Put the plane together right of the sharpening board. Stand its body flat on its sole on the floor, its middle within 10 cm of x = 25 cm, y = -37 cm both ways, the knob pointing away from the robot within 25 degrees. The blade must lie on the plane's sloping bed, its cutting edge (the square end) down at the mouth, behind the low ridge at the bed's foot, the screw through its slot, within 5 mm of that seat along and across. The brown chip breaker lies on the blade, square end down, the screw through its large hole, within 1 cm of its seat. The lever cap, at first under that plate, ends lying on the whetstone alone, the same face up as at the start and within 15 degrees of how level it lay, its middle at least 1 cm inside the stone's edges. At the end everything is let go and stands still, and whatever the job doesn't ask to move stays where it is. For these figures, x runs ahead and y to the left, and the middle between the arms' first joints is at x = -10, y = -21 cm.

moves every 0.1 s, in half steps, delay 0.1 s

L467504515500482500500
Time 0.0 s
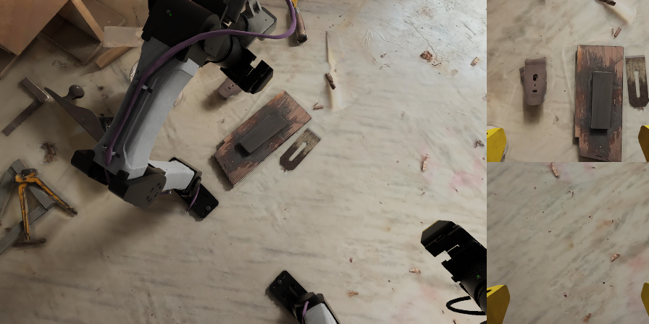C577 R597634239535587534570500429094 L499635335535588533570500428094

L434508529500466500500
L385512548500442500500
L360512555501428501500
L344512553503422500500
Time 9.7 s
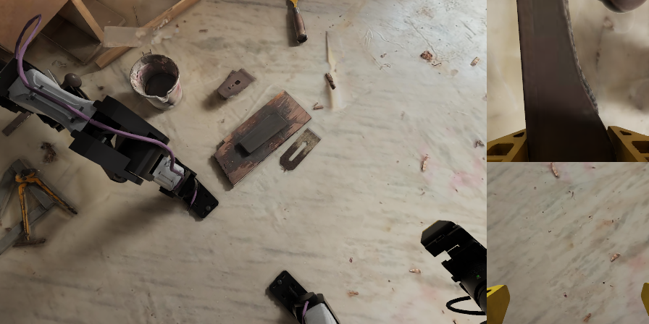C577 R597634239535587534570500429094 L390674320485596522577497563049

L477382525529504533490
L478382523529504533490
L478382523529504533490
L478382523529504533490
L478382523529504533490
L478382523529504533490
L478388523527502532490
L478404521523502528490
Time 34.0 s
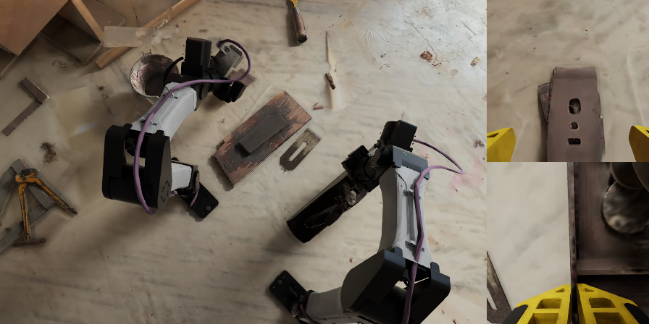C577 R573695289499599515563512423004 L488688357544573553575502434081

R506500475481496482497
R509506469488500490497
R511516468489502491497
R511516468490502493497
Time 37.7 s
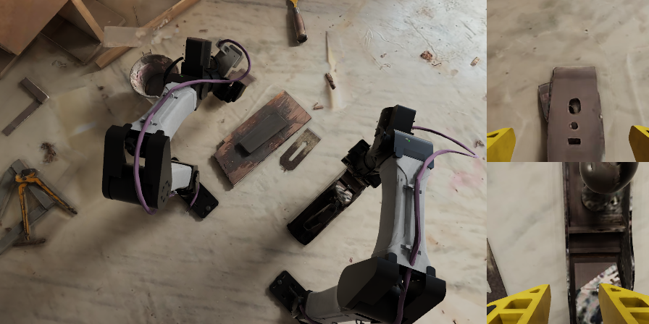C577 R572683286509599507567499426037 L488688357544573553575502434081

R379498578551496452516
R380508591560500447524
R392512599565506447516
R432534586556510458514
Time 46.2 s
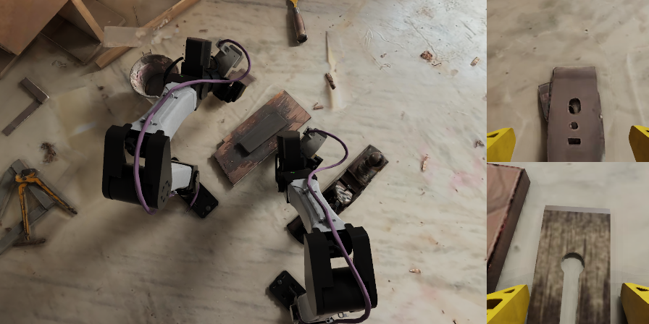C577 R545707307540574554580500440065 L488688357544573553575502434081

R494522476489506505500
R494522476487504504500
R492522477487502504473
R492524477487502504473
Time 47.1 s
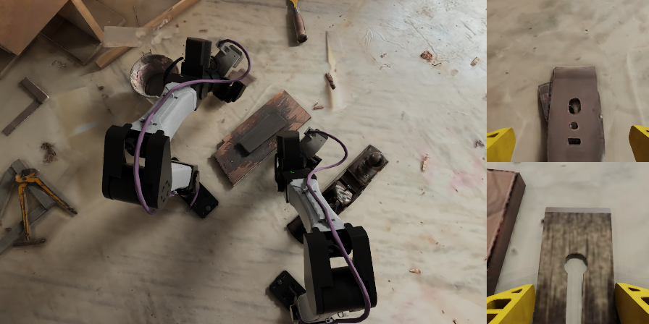C577 R545707307541574553578501438056 L488688357544573553575502434081

R514376462471504525490
R536350447465508536490
R563348430455514548490
R574372403440516556490
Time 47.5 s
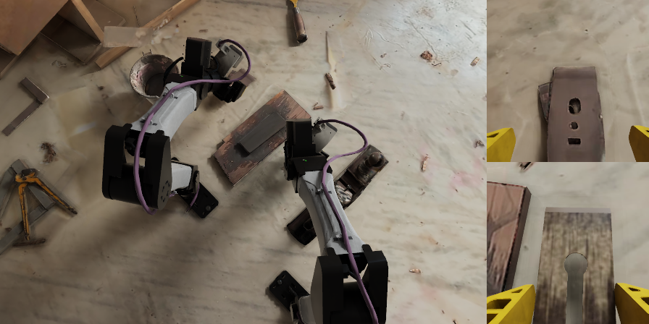C577 R548692305532585543578502437056 L488688357544573553575502434081

R569398378430510563490
R558414363424506569490
R549452360427500563490
R541476360435498556490
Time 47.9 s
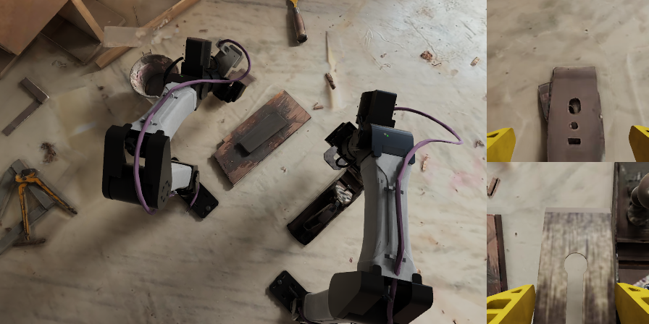C577 R566673297510597520568507427056 L488688357544573553575502434081

R522508366443494545490
R510522386454494535490
R491520421464492529490
R478518447470492523490
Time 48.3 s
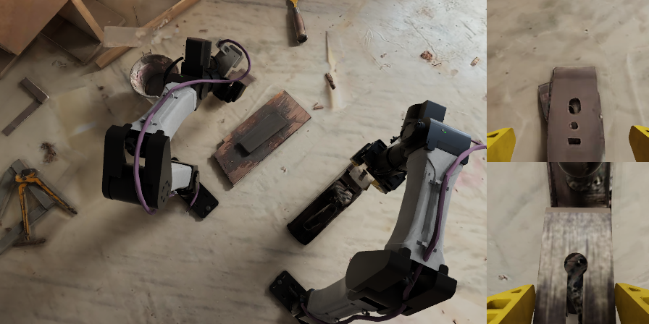C577 R576676281492600495565502424056 L488688357544573553575502434081

R471508464477494516490
R477494472486496511490
R480482475491498508490
R481478477493498507490
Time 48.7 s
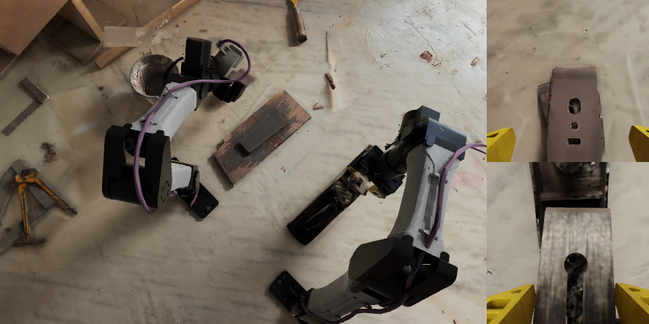C577 R575681278486598487567499426056 L488688357544573553575502434081

R481478477493498507490
R481478477491498505490
R481478477491498505490
R482478475491500505490
R484478477491500505490
R484480477491500505490
R484480477491500505490
R484478477491500505490
R484478477491500505490
R484478477491500505490
R484480480494500505490
R484480480494500505490
R485480481494500505490
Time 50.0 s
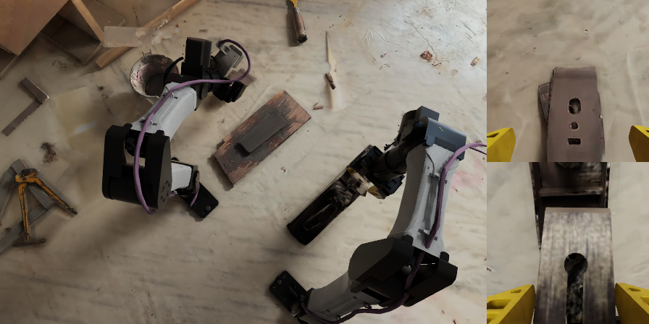C577 R575681278486598486567499426056 L488688357544573553575502434081

R486480483496500504490
R486480483496500504490
R486480483496500504490
R486480483496500504490
R486480483496500504490
R486480483494500503490
R486480483494500503490
R489482486
R492482488
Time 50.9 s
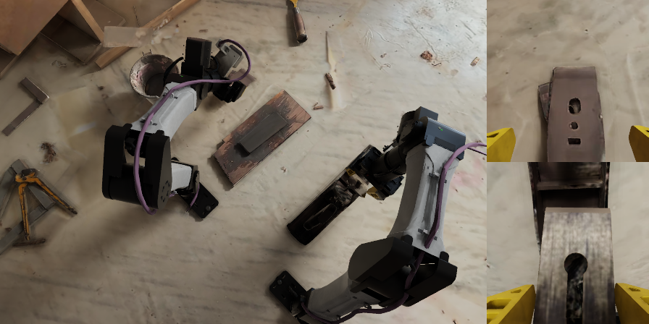C577 R574680277484598484567499426056 L488688357544573553575502434081

R493482490
R493482490
R495482491
R495484491
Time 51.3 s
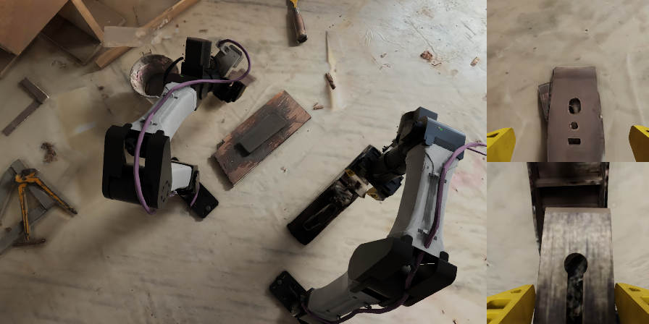C577 R573680276484597484567499426056 L488688357544573553575502434081

R495484494
R496486496
R496486496
R496486496
R496486496
R496486496
R496486496
R497488497
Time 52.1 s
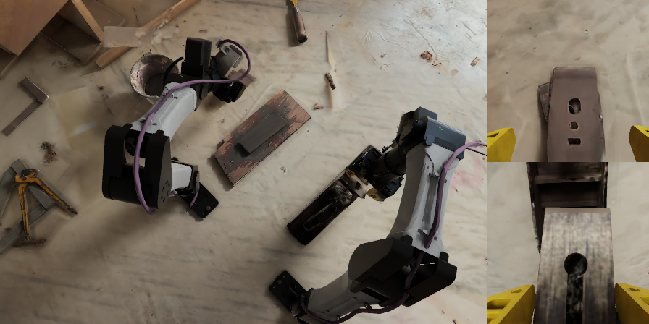C577 R573680276484597483567498426056 L488688357544573553575502434081

R497490497
R499490496
R499490496
R497500497503498503490
R497506500506496503490
R497512500506496503490
R497516500506496503490
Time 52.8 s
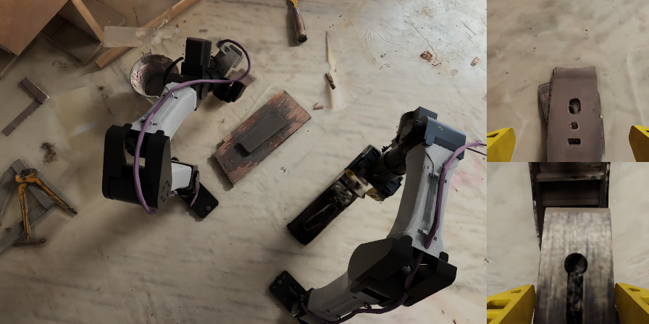C577 R573680276483597483568499426056 L488688357544573553575502434081

R500518503507494504490
R500518506508494503490
R500518506508494503490
R501514504507496502490
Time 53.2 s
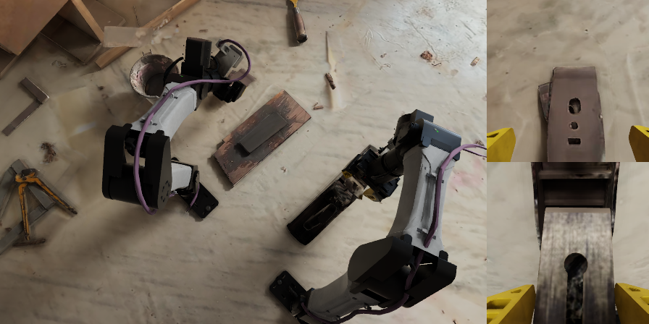C577 R572682276481597484569501428056 L488688357544573553575502434081

R503508503507498502490
R503504503506498500490
hold
hold
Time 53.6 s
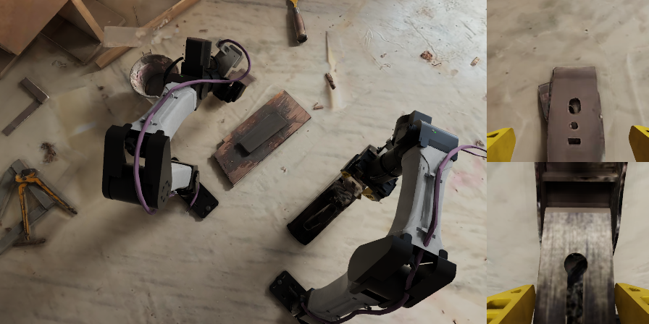C577 R572683276481597485570502429056 L488688357544573553575502434081

hold
R500512497
R500522494
R499520496
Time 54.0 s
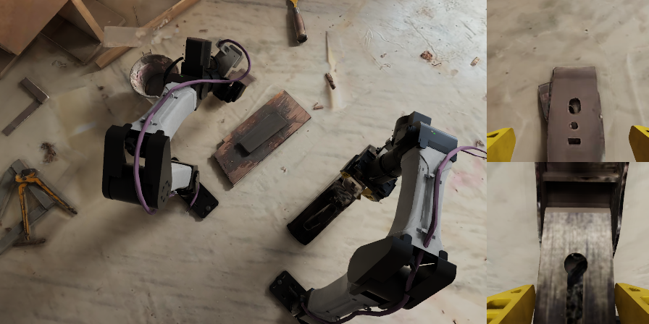C577 R571684276481597485571503429056 L488688357544573553575502434081

R497518497
R494516497
R492516491
R492514491
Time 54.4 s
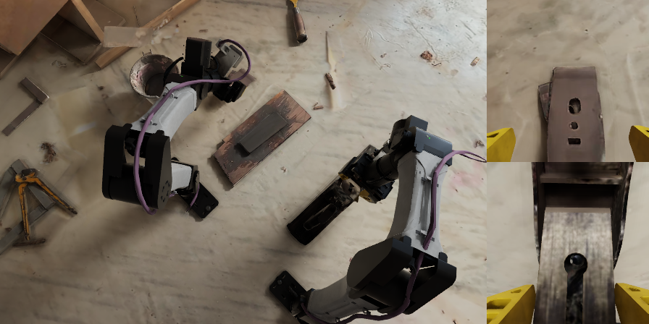C577 R571686276482598487571504430056 L488688357544573553575502434081

R489516486
R489514488
R488514490
R490508495
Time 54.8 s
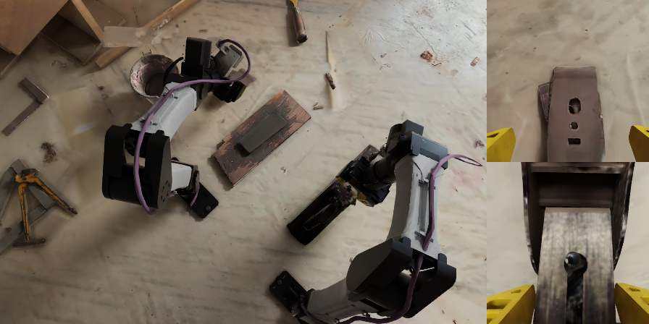C577 R570689273481597485571503429056 L488688357544573553575502434081

R494504500
R496502501
hold
hold
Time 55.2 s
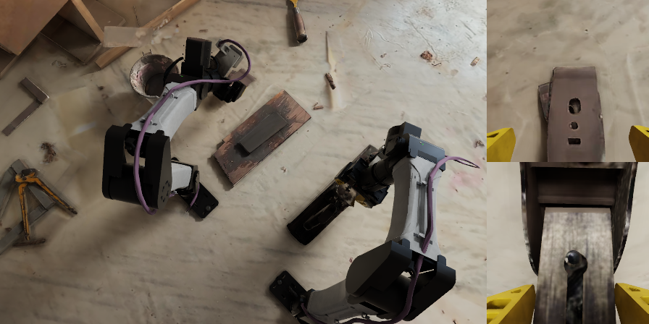C577 R569689273481597486571504430056 L488688357544573553575502434081

hold
hold
hold
hold
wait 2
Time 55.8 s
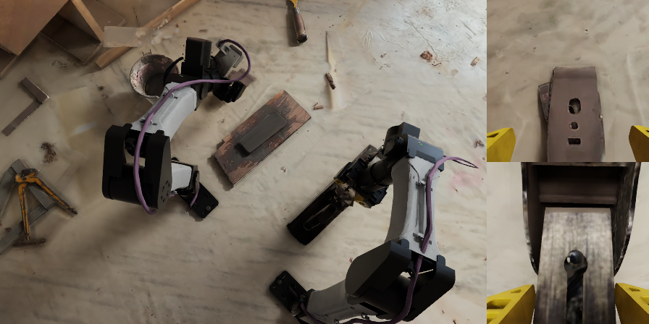C577 R569689273481597486571504430056 L488688357544573553575502434081

hold
R494504497
R487506493501500499490
R486510491
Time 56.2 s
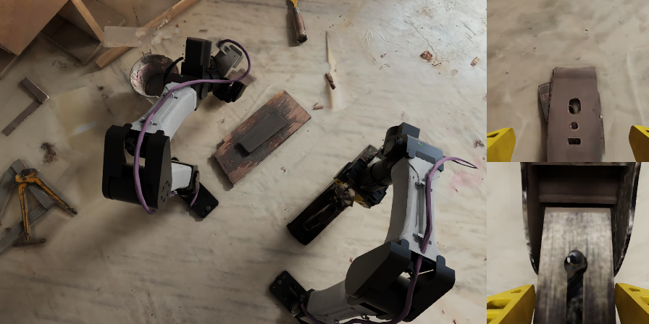C577 R569690273481597486571504429056 L488688357544573553575502434081

R489510491
R493508493
R495508494
R497510497497500500490
